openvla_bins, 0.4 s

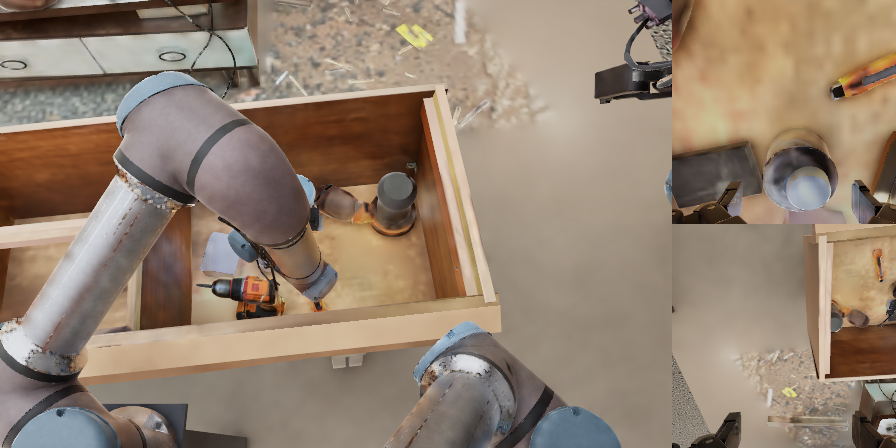R 342 -149 584, 2 -11 99, -100 2 3, 88. L -157 50 1311, -27 37 89, 1 93 -38, 87. Camera 1312, -2 -40 -92

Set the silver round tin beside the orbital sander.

128 128 128 128 128 128 255 128 128 127 128 128 128 254
